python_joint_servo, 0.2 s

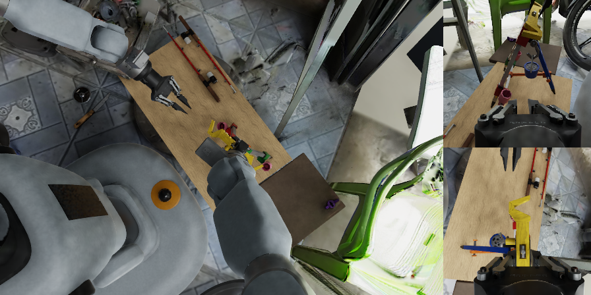R joints 57 68 -118 117 67 -19 0, 437 -31 438, 30 31 -90, 91 18 37, 22. L joints -24 -19 104 -103 -57 -10 22, 399 164 361, 28 -73 -62, -93 -36 0, 19. Camera 279 -181 1424, 13 17 -98, 81 -58 0
right.servo_j([0.993, 1.180, -2.057, 2.037, 1.177, -0.338, -0.008])
right.gripper.move(0.022)
left.servo_j([-0.416, -0.330, 1.823, -1.801, -1.000, -0.174, 0.383])
left.gripper.move(0.019)

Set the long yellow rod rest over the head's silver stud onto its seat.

right.servo_j([0.975, 1.187, -2.061, 2.022, 1.171, -0.334, -0.003])
right.gripper.move(0.000)
left.gripper.move(0.020)
